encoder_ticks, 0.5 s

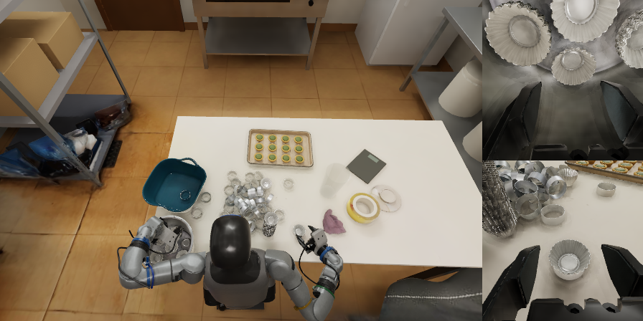R joints 40 -33 -36 -13 39 1 63, 155 -278 58, 81 47 -34, 51 -86 0, 62. L joints 103 90 94 -24 8 -19 -65, 155 314 64, 9 15 -98, -85 52 1, 58. Camera -193 -20 1123, 56 -1 -83, -3 -100 -1
2500,1678,1634,1895,2486,2054,2762,62,3224,3068,3114,1776,2141,1832,1309,58

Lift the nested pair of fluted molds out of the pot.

2501,1678,1634,1895,2486,2054,2762,62,3226,3062,3105,1778,2149,1838,1316,60
